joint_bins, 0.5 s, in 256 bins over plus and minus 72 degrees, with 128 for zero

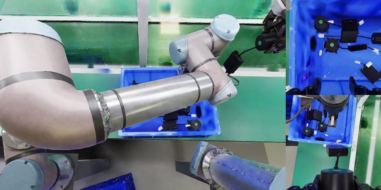R joints 66 -98 99 -91 -89 59, 449 -420 458, -1 0 -100, 99 13 -1, 58. L joints 25 -54 74 -109 -90 -67, 418 -223 254, 0 1 -100, -3 100 1, 55. Camera 74 -4 901, 37 1 -93, 2 -100 0

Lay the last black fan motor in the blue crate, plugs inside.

158 130 134 120 128 158 51 134 101 166 117 128 134 158
